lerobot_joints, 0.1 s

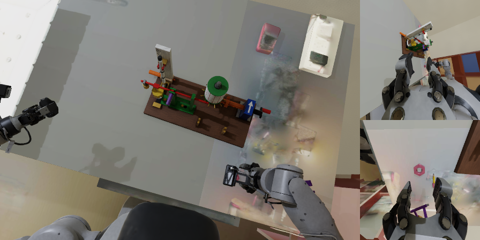R joints -33 -13 37 -127 -8 -43 78, 292 -231 83, 0 29 -96, 100 2 0, 57. L joints -14 33 7 -107 -61 -18 -55, 335 439 304, 74 -63 -24, -14 -49 86, 32. Camera 242 4 1031, 21 6 -98, 26 -97 0
{"right_j1.pos": -32.6, "right_j2.pos": -12.9, "right_j3.pos": 36.6, "right_j4.pos": -127.3, "right_j5.pos": -8.2, "right_j6.pos": -42.7, "right_j7.pos": 77.5, "right_grip.pos": 47, "left_j1.pos": -13.6, "left_j2.pos": 33.4, "left_j3.pos": 6.7, "left_j4.pos": -107.3, "left_j5.pos": -61.3, "left_j6.pos": -18.2, "left_j7.pos": -55.2, "left_grip.pos": 26}

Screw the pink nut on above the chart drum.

{"right_j1.pos": -30.6, "right_j2.pos": -12.3, "right_j3.pos": 33.3, "right_j4.pos": -127.9, "right_j5.pos": -9.6, "right_j6.pos": -42.4, "right_j7.pos": 76.6, "right_grip.pos": 46, "left_j1.pos": -13.6, "left_j2.pos": 33.4, "left_j3.pos": 6.7, "left_j4.pos": -107.3, "left_j5.pos": -61.3, "left_j6.pos": -18.2, "left_j7.pos": -55.2, "left_grip.pos": 27}
